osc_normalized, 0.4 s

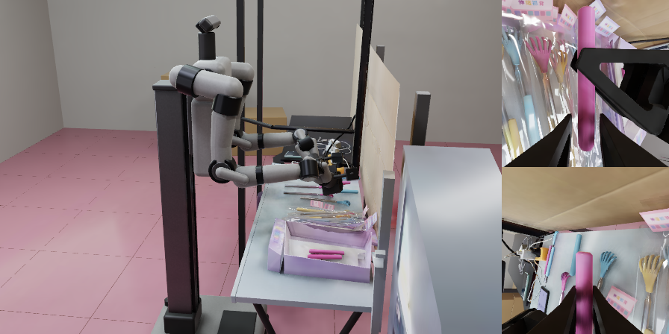R 513 -7 131, 48 76 -44, 17 -57 -81, 13. L 464 2 124, 41 -78 -47, -17 -57 80, 23. Base. Camera 372 -1763 828, -10 93 -34, 99 11 0

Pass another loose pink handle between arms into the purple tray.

[-0.005, -0.061, 0.022, -0.046, 0.006, -0.005, 0.83, 0.007, 0.172, 0.136, -0.026, -0.022, 0.018, 0.49, 0.000, 0.000, 0.000]
